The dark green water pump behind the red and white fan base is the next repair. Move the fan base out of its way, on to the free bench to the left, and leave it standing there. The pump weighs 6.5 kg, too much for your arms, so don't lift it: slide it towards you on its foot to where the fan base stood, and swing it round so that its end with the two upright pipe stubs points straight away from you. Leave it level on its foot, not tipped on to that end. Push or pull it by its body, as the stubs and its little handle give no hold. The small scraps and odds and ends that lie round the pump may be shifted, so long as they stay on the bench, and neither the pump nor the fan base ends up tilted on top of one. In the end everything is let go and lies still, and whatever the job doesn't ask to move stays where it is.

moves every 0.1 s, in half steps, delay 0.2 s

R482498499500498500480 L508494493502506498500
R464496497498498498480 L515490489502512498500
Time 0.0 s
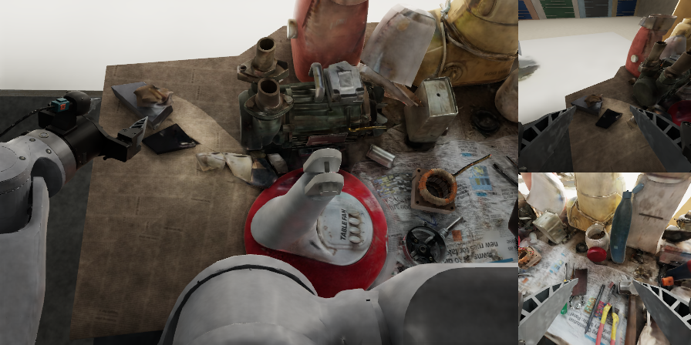C568 R673664345470581550586501551082e671579245 L453665343532558575592499462083e448621219

R435492495498494498488 L523484480502520496500
R415486496498492498500 L532478473504526496500
R391484492498490498500 L537472465506532496500
R379482491498488496500 L545468460506536494500
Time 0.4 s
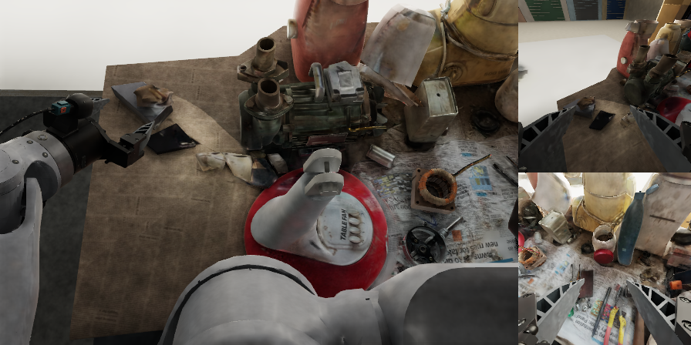C568 R662663344469583547585501553062e671578244 L459661339544555571586497449083e448619219

R371482490498488496490 L545466460506538494500
R371482492498488496490 L545466460506538494500
R371486488496486498494 L545466460505538492500
R367490488498484498500 L545466462505538492500
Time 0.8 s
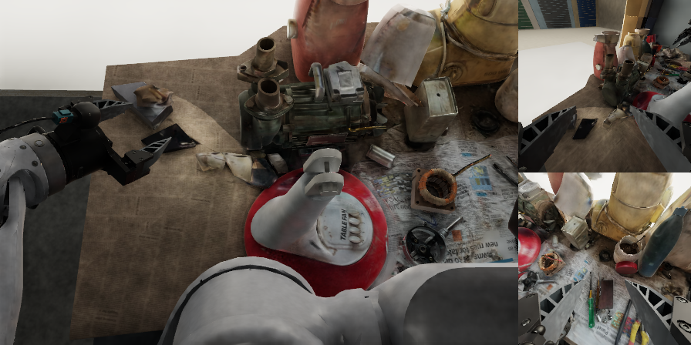C568 R638661342470585542581500559054e671578244 L469654331565549558568496427083e446616219

R366496484498486498500 L545466462508538493500
R364500478498484498500 L547466464508538493500
R368510474498484498500 L549468464507538491500
R367518470498484500500 L553470464505540492500e474466528
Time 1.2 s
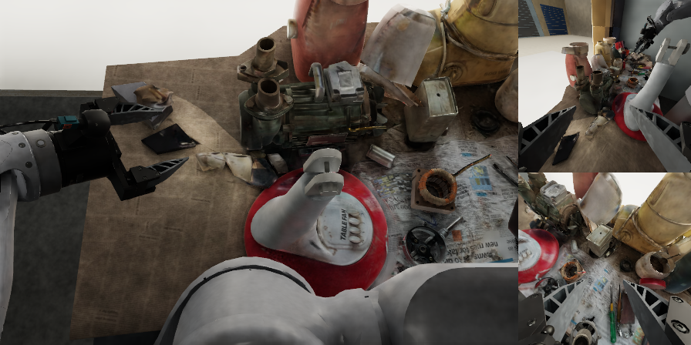C568 R613661338469587537576499565053e672584250 L479647322582542539545496411083e443613222

R374540474498484500500 L555472464506540494500e470458532
R380558477496484500500 L557480460504540494500
R397582494494488502500 L563484463503540492500
R415598513496492504500 L570490467503540492500
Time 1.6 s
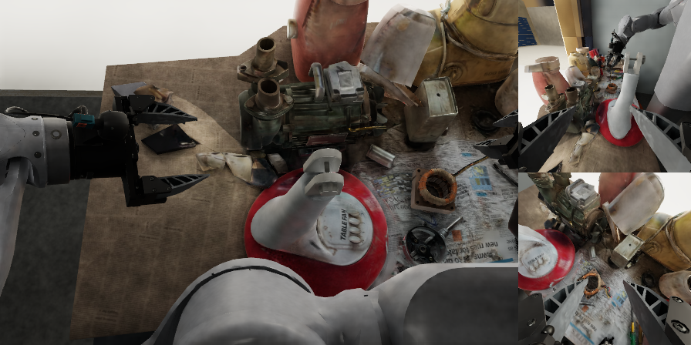C568 R590668335468588534570498571053e671595263 L490641315592535517518499402083e438608229

R441594521 L570502477502536494500e473454562
R453582518 L567516485500530496500e473446570
R471560516 L551520488498522498500
R479544510 L535514489498514498500
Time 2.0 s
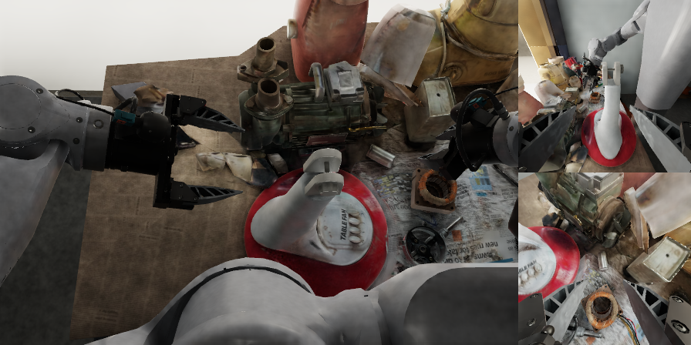C568 R578685339466588532568499574053e666609276 L504641310595530495494501400083e434602238

R488522505e491504519 L518508495498506498500
R494508498e497496512 L506504496
R500498504 L502502498
hold
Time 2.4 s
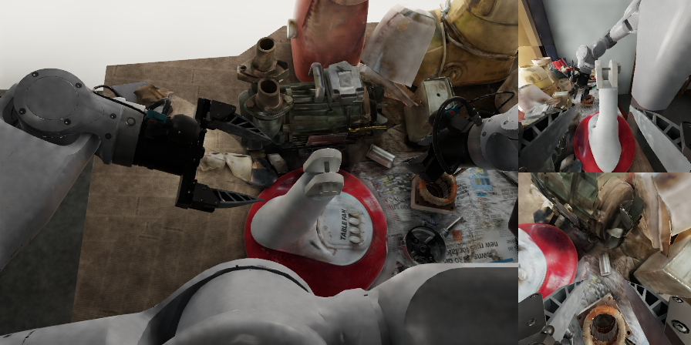C568 R575691340465588531567500574053e663613280 L508642309595529489488500401083e432597245

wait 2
R494512504500506500500 L513504493
R487522507500510500500 L527508486500496500500
R472540506498512500500 L548514476500494500500
R467552511498514500500 L562518475500494500500
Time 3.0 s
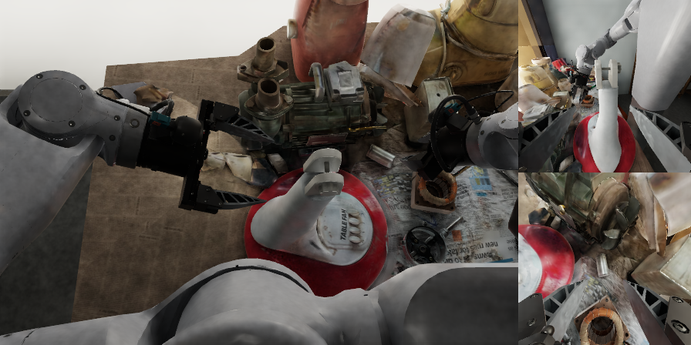C568 R575693341467588534570499571053e661615282 L511644308595530490489500401083e433598244

R465560511498508502500 L570520477
R469562512 L573522482
R479550512e474518526 L559518485
R483536509e478510524 L543514489
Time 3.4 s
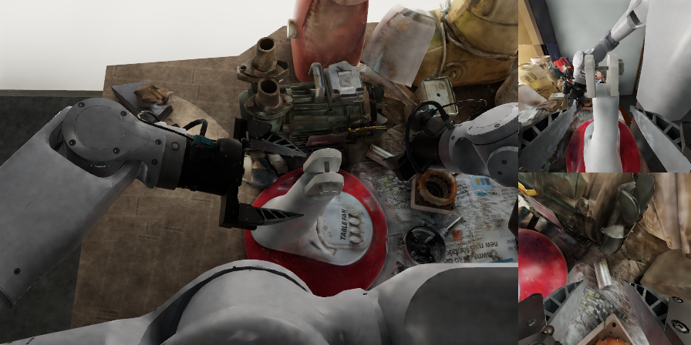C568 R570703345469588536575500566053e656622285 L524648305595529494493501400083e433598245

R489518509 L526510494
R492510507 L515506493
R494506502500500500460 L508502495498500500460
R496502500500500500460 L504500498500500500460
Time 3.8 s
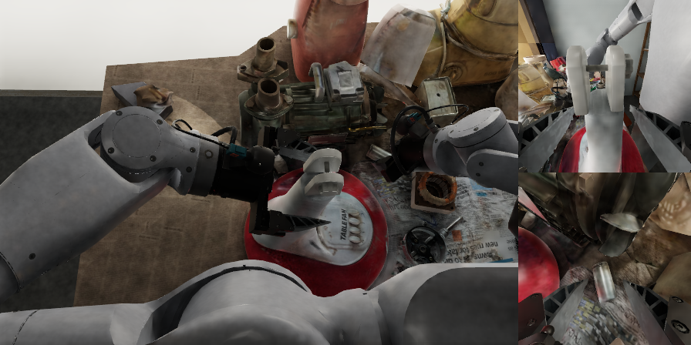C568 R568709346469588535575500566053e653624288 L531650304595530493492500400083e432594251

R498500498500500500461 L500500500500500500460
R500500498500500500471 L500500500500500500460
R498500498500500500471 L500500498500500500460
R498500498500500500471 L500500498500500500460
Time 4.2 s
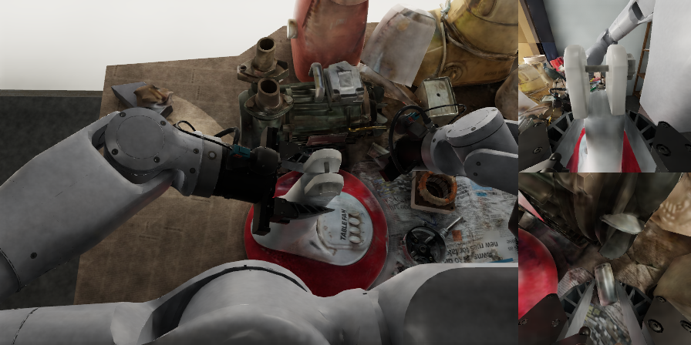C568 R568709347469588535575500566030e652624289 L531650304595529493493500400047e432594251

R498500496 L500500498500500500460
R501488492 L500492498
R505474486 L498484498
R520444478 L494466498
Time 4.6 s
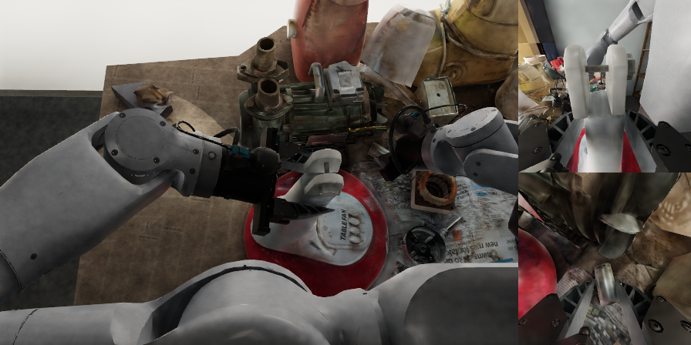C568 R567708346469588535575500566030e654623288 L531650304595530493493500400047e432595249

R528420472 L492448501
R534408471 L492442507504500496490
R536408469 L492444507504500496490
R525444484 L496464504
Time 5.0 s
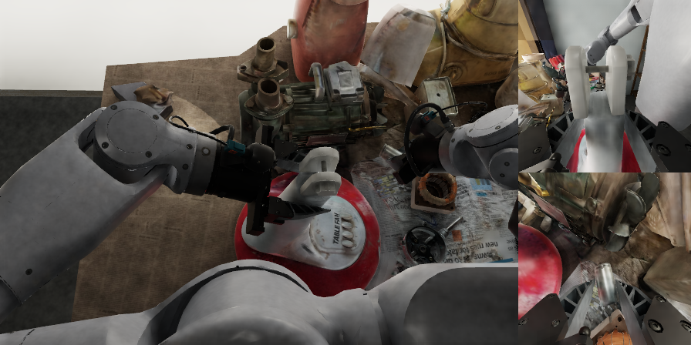C568 R572695340469589534575501566030e659618284 L528644303595531492492498400047e433598244

R512480499 L502480504504500496490
L504486504
L504488502
L502488502
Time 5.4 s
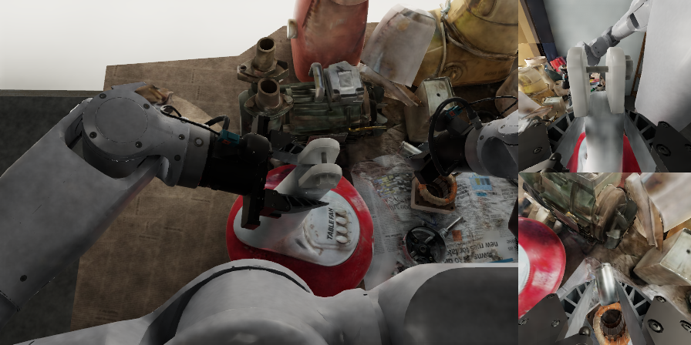C568 R575688338469588535575500566030e663613280 L528641303595531492492499400047e433599242

L502488502
L504488502
L504488502
L504488502
L504488502
L504488502
L502490502
L500494502
hold
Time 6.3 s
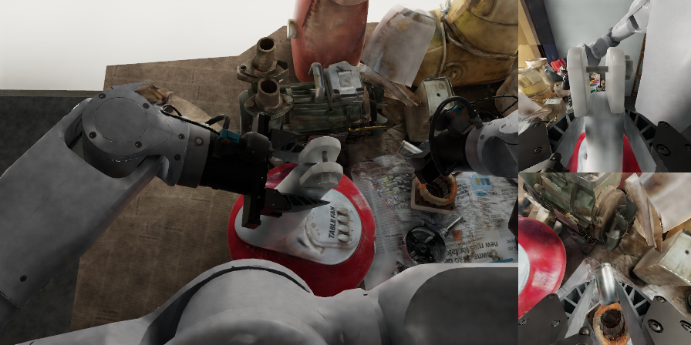C568 R575688338469588535575500566030e663612280 L528640303595530492492499400047e433600242

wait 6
R504484498 L488498499
R508466493 L474498496
R517440493 L454498496500494500490
R523422492 L437500495500492500490
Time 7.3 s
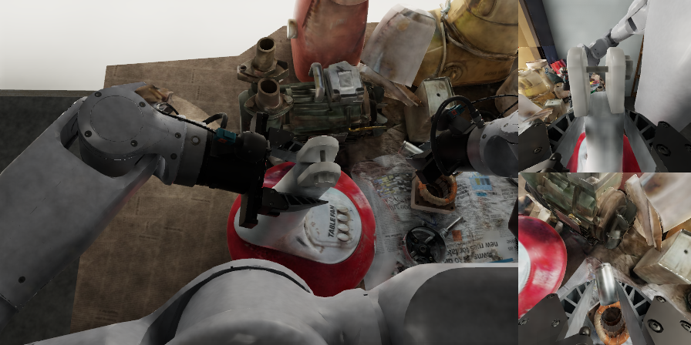C568 R575685337469588535575500566030e664610279 L526639303595529492491500400047e434601238

R546412500 L422500498500478498490
R563412505 L414500501500466498490
R590434517 L418500500498458498490
R604456528 L424502498498458498490e553500410
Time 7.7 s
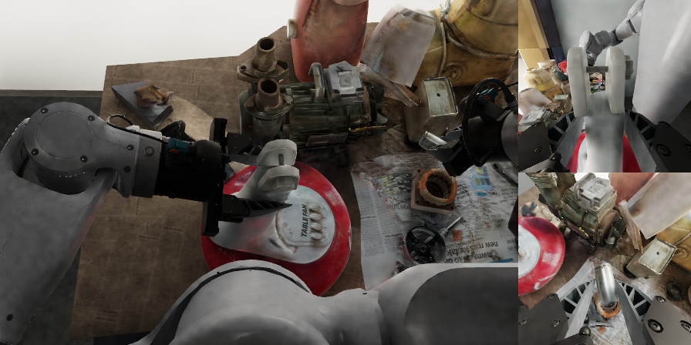C568 R582669335468588534574501567030e669601271 L511638302596528504504501400047e440606225

R621482529 L429502495500460498490e552492422
R622496525 L431502495498462498490
R621516515 L434502497498462498490
R619528505 L434502497500462496490
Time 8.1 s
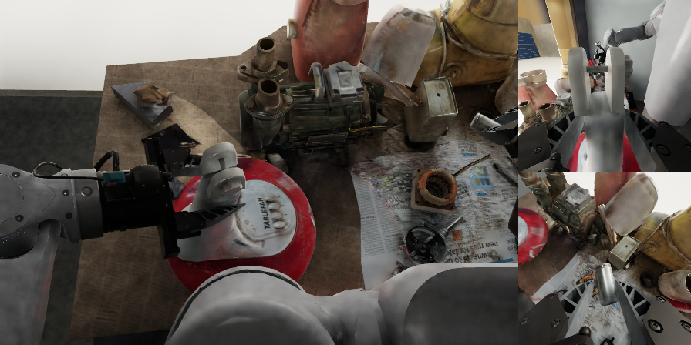C568 R602663339468588535574500568030e672591259 L496638302591527531531501405047e451608208

R595562505 L432504497500460496490
R571588511 L430504497498460498490
R523606512 L425506496498460498490
R491612517 L421510496500462496490e552518472
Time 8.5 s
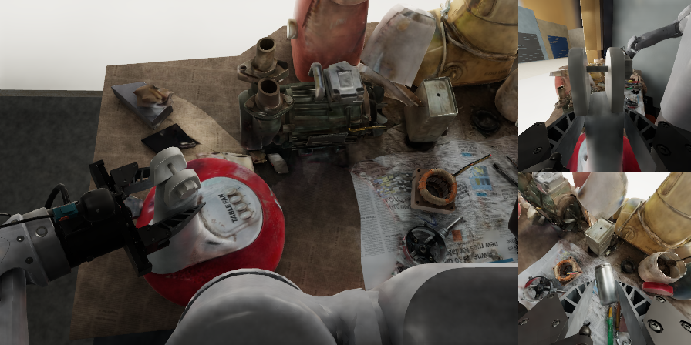C568 R621673342469588537575499566030e672588255 L483638301580525554555501417047e462609198

R465612521 L425522494500472498490e531524490
R462612523 L433530493500482498490
R461596521 L453536492498492498490
R465584519 L473540492
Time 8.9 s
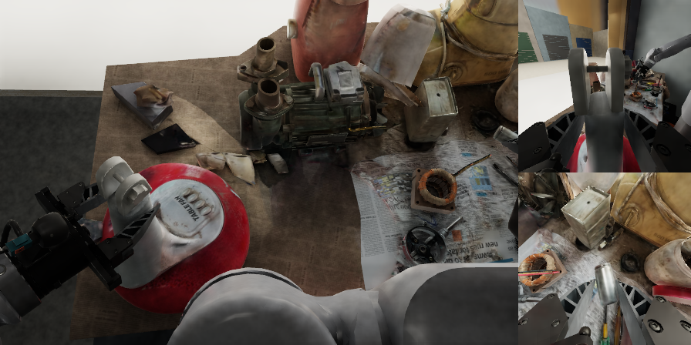C568 R619693348470588537575499566029e671597264 L468642300568524569571501430047e468612194

R475562516 L487532491
R481548512 L489524493
R487532507 L491518493
R490524503 L493518490e488486501
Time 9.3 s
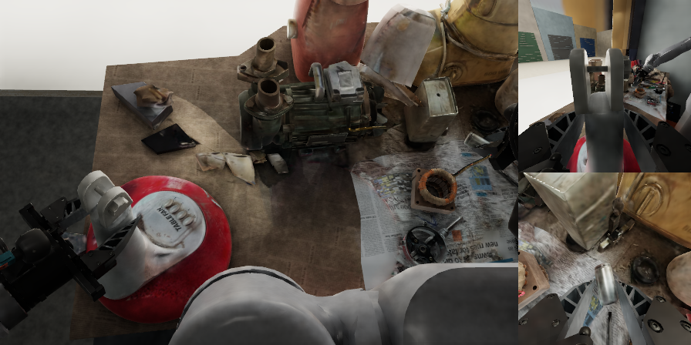C568 R614706352469588536575500566029e668606272 L464647298568523570572500430047e468613195

R494514500 L497514492e490484501
R498508498 L498510496
R500504498 L500508498
R500504498 L502508498
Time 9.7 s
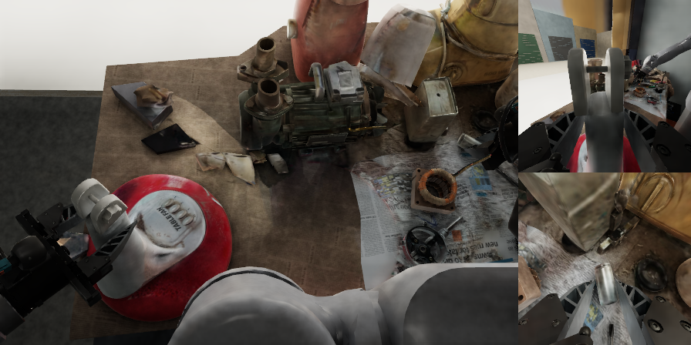C568 R613708352469588536575500566029e667608274 L463648297567523570572501431047e467612195

R500504498 L502508498
R500504498 L502508498
R500504498 L502508498
R500504498 L502508498
L502506498
L502506498
L502504498
L500504498
L500504498
L500504498
L500504498
L500504498
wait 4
R500500500500500500521 L500502500500500500537
R500500500500500500521 L500502500500500500537
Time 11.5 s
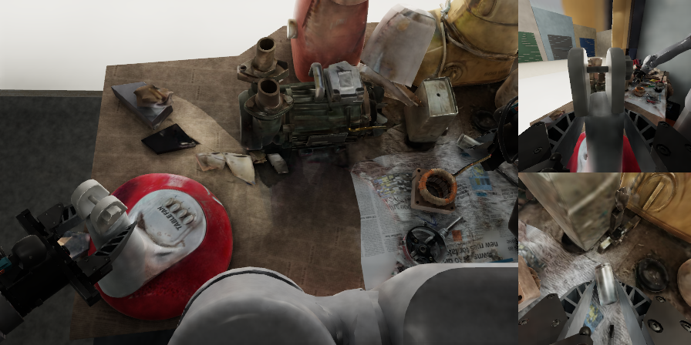C568 R613709352469588535575500566029e667608274 L463649297568524570572500430047e466612195

R500500500500500500518 L500500500500500502531
L500498500502500502511
hold
L498496502
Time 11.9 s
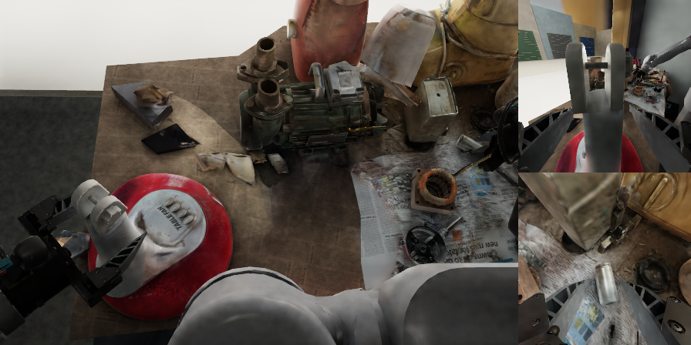C568 R613709352469588535575500566050e667608273 L463650297568525569572499430082e466612195

L498496502
R506482496 L489494491
R511468487 L479490482
R523438480500498500517 L461486465
R530418474500496500517 L448482454
R538394475500492496509 L435478443
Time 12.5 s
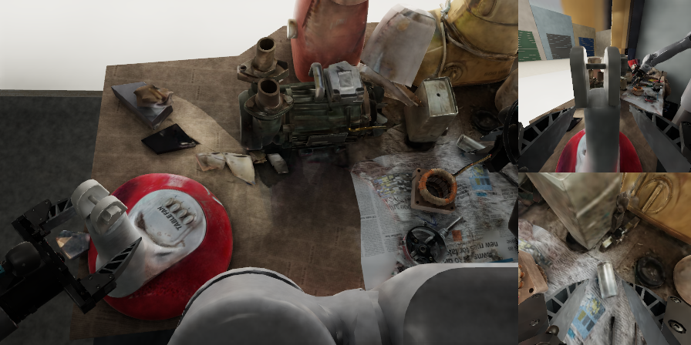C568 R614703349468589534574501567057e669604270 L460648293569524569571499429082e466609195

R540384473495486492500 L429476437e460404503
R535374479497478492517 L418486476496492506500
R529370484497472490517 L415506511485490507500
R497382492497460488510 L420500552491486509500e466526533
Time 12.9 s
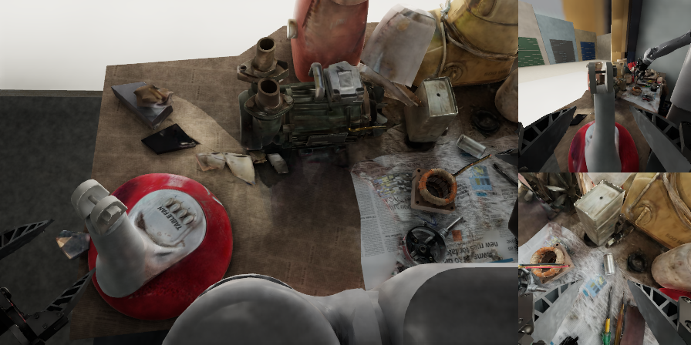C568 R620682342468591527566501575073e672594262 L446645283566525571573499432082e461603196

R466396501499448488500 L427502572491486511500e471536534
R430422505501440490500 L443498589495490514500
R413442513501438490500 L455500594493494515500
R399458514499436490500 L475500598489502515500
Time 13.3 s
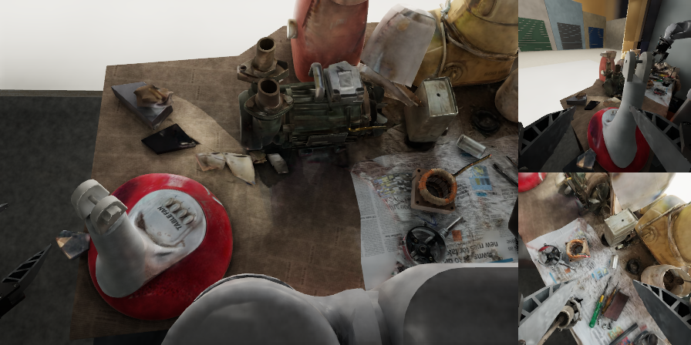C568 R617663340470595513536499593082e671593265 L431647296558536574579498439082e453602204

R395466520501438492500 L490500601487508517500e453510566
R393472518502436494500 L504498602485514517500e453512572
R393476518502436494500 L510490608489516517500
R395478520502436494500 L522492605487520517489
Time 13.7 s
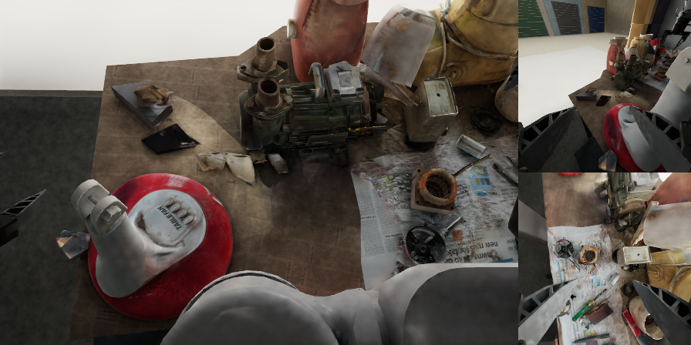C568 R598656342475597499492499600082e664597284 L428649314556550567577499436082e443601216

R397480520502436494500e426468604 L530496600485524519489
R399484522502436494500e419456596 L539494595487528519493
R406482525504436494500 L547494591489532519500e472472608
R404486523504436496500 L552494578489534519500
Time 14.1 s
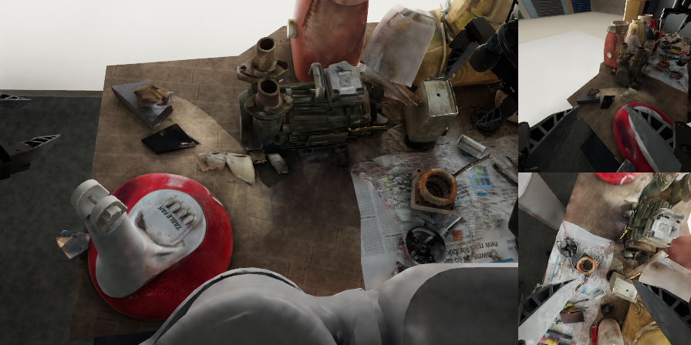C568 R579653346482598490449499586082e650595304 L433648334558563551566501425072e435597235

R403490521502436498500 L554486572493536517500
R407498521502438498500 L557486560493538517500
R412502525502438498500 L560488552495538516500
R417518522502438498500e393474538 L564490545495538514500
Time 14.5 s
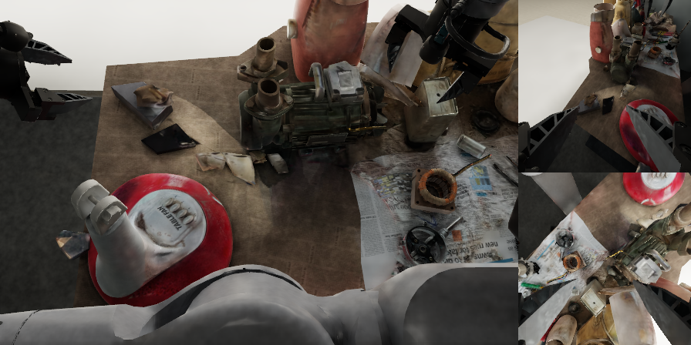C568 R561652351489598485416499554082e632589317 L444647348559574531546501411072e432590255

R426528524502438498500 L561492541495538514500
R443538520502446498500 L553492538497532512500
R457548517500458498500e427498512 L545492533497526510500
R473542510498470498500e444488506 L532494522498520506500e520470551
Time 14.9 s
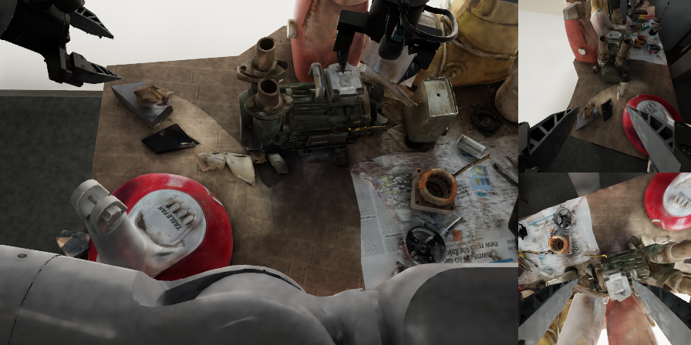C568 R547657356497599483401499513082e613586323 L456646356557581514522501402072e435583271

R485526509502478498500 L525496518500516504500e519472539
R490510505502488500500 L509494511500508504500
R498504500 L505494508
L500496502
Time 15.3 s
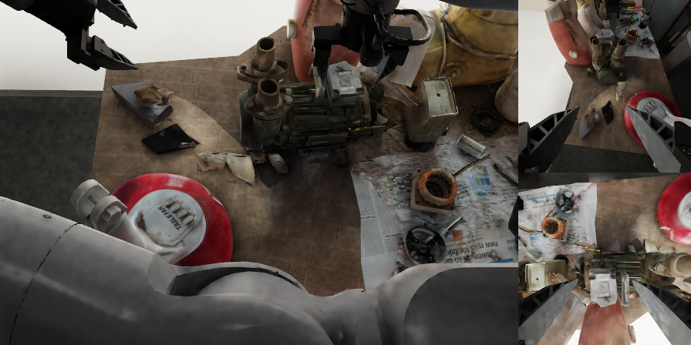C568 R543663358500599483400499496082e605586325 L460646359555583506512499401072e438579279

L502496502
L502496502
L502496502
L502496502
L502496502
L502496502
L502496502
L502496502
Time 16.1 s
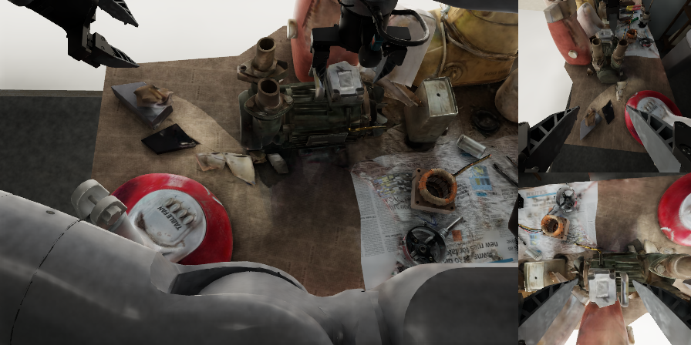C568 R543663358500599483400500496082e604586325 L460646359555583506511499401072e438579280

hold
hold
hold
hold
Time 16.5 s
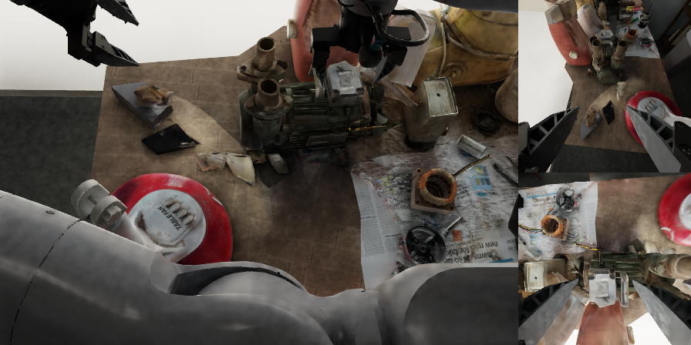C568 R543663358500599483400500496082e604587325 L460645359555583506511500401072e438579280

R500516494
R501532488
R503550482
R503560482e494498500
R503554484e488490501
R506536494
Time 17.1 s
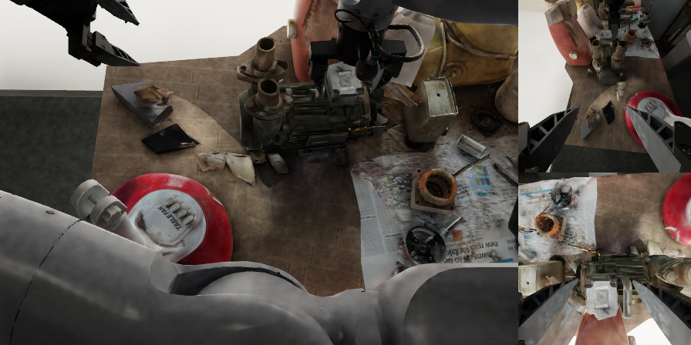C568 R543672355499598482400498497082e605588325 L460645359555583506511500401072e438579280

R500520498
R498514496
R498506498500500500460
R498502500500500500460e492490501
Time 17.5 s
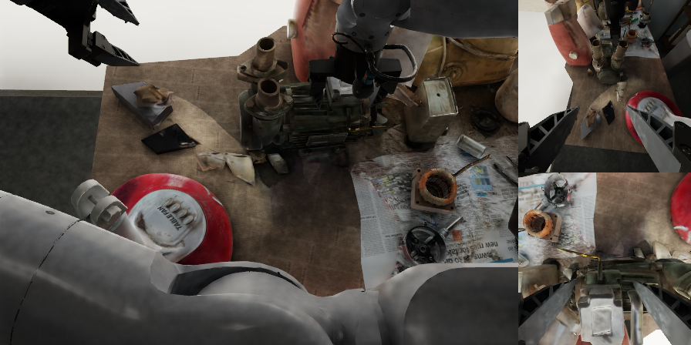C568 R544678354500598483400500496082e604588325 L460645359555583506511500401072e438579280

R498500500500500500460e492490501
R500500502500500498460
R498500502500500500460
R498500502502500500460
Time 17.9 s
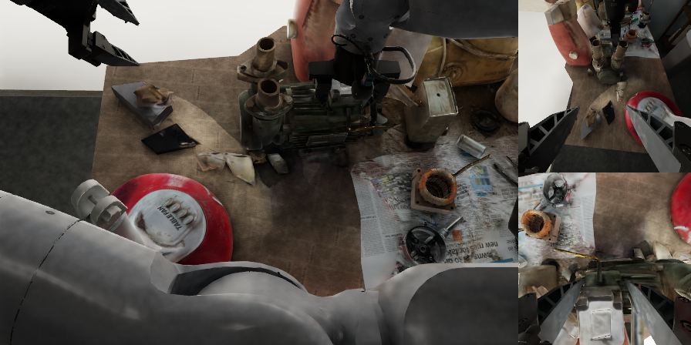C568 R543678353500598482400500496061e603587325 L460645359555583506511500401072e438579280

hold
hold
hold
hold
